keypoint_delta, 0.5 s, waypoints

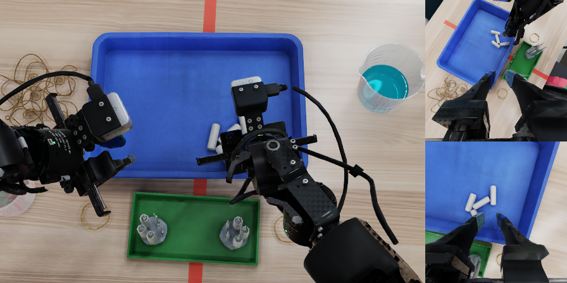R 53 862 292, -9 89 45, 98 0 20, 22. L -113 750 241, 58 77 28, 44 -1 -90, 20. Camera 900, 0 95 32, 100 0 0

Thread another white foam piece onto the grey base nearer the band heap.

R500518514506499504497499501 L500500500498500504502500496
